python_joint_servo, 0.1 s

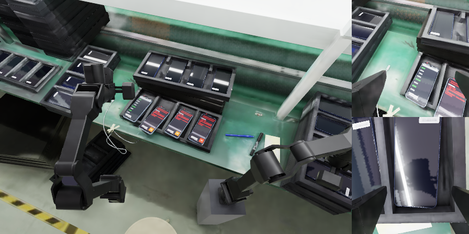R joints -75 93 87 -71 6 47, 67 -562 171, -6 -25 -97, -84 54 -9, 80. L joints -1 71 74 -44 0 0, 356 226 277, 77 -1 -64, -1 -100 -1, 86. Camera -149 -35 866, 53 2 -85, 1 -100 -2
right.servo_j([-1.315, 1.624, 1.521, -1.236, 0.113, 0.819])
right.gripper.move(0.080)
left.servo_j([-0.010, 1.232, 1.299, -0.765, -0.004, 0.006])
left.gripper.move(0.086)

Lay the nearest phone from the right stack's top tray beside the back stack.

right.servo_j([-1.328, 1.654, 1.541, -1.219, 0.133, 0.793])
